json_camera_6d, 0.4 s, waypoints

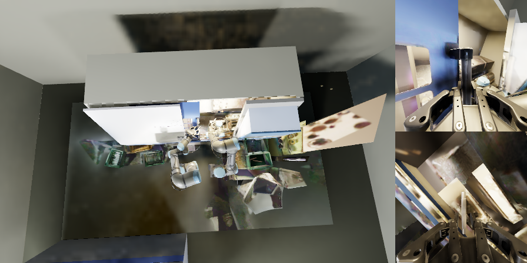R 257 -38 2134, 0 16 99, 57 -81 13, 34. L 10 -51 1704, 61 -69 39, 79 52 -31, 28. Camera 2226, 0 -16 -99
{"right": {"position": [0.257, -0.038, 2.134], "rotation": [-0.823, -0.561, 0.091, 0.569, -0.812, 0.135], "gripper": 0.034}, "left": {"position": [0.010, -0.051, 1.704], "rotation": [-0.008, -0.498, -0.867, 0.794, 0.523, -0.308], "gripper": 0.028}}

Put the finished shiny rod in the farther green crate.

{"right": {"position": [0.257, -0.034, 2.149], "rotation": [-0.822, -0.561, 0.094, 0.569, -0.811, 0.137], "gripper": 0.031}, "left": {"position": [0.010, -0.051, 1.704], "rotation": [-0.009, -0.498, -0.867, 0.795, 0.522, -0.308], "gripper": 0.027}}
